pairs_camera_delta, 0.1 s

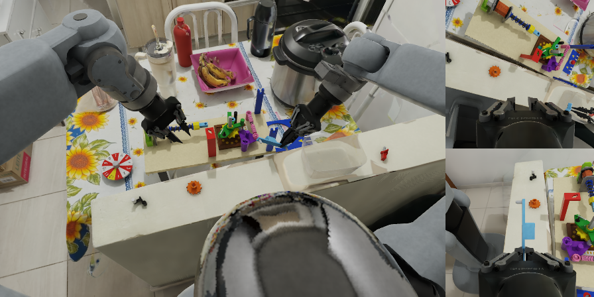R 163 -11 815, -56 66 50, -31 -72 62, 5. L -92 -27 696, 34 40 85, 75 -67 1, 24. Camera 1019, 0 -53 -85

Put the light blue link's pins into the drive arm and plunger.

R: position x=-51 y=+12 z=-14 rotation rx=-2.8 ry=-7.3 rz=+2.1 grip=-5 | L: position x=+11 y=+14 z=-20 rotation rx=+2.5 ry=+3.1 rz=+5.3 grip=-1
